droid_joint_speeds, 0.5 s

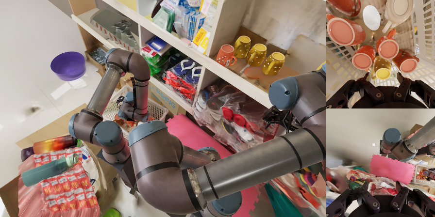R joints 45 -125 105 -70 -90 -45, 253 -344 1077, 0 0 -100, -1 100 0, 88. L joints 100 -12 116 -206 -71 -47, 428 575 346, 15 35 -92, -86 50 5, 88. Camera -248 -144 1723, 49 28 -82, 49 -87 0

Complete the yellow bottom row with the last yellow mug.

[0.00, 0.00, 0.00, 0.00, 0.00, 0.00, 0.00, 0.00, 0.01, -0.02, 0.01, 0.04, -0.14, 0.00]
